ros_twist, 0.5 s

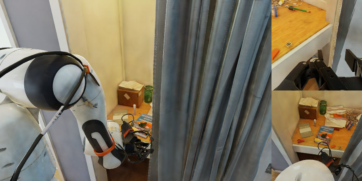R 468 -31 173, 75 -48 -45, -53 -85 1, 44. Camera -43 -311 793, 74 52 -43, 57 -82 -2

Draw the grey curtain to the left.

twist: {linear: {x: 0.036, y: -0.028, z: 0.000}, angular: {x: 0.00, y: -0.01, z: -0.01}}
gripper: {position: 0.003}
